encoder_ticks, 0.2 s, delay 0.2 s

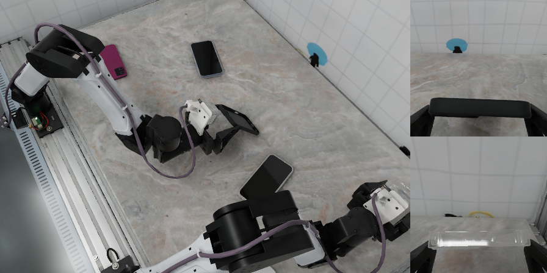R joints -17 135 71 61 -18 -1, 592 -435 94, 100 1 -6, 2 -100 2, 75. L joints -60 131 68 55 -60 -7, 391 -65 102, 100 1 -7, 1 -100 2, 75. Camera 69 -465 832, 29 45 -85, 84 -54 0
1859,3586,2852,2741,1839,2040,75,1362,3544,2824,2676,1369,1965,75

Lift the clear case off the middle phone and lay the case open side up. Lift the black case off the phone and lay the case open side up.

1845,3528,2811,2540,1826,1988,73,1331,3513,2823,2337,1409,1726,73
